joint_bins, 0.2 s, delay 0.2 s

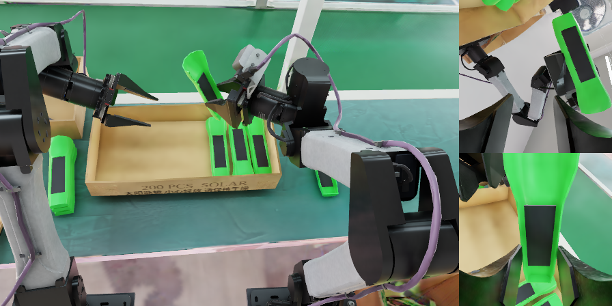R joints 4 83 38 36 -55 -21, 366 -47 202, 50 86 -9, 85 -47 24, 40. L joints 7 120 92 -83 65 -27, 335 87 186, -5 -92 -40, 76 -29 58, 47. Camera -124 3 718, 56 -11 -82, -6 -99 9

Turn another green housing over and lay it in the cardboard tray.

136 141 126 142 126 126 81 128 128 128 128 128 128 133
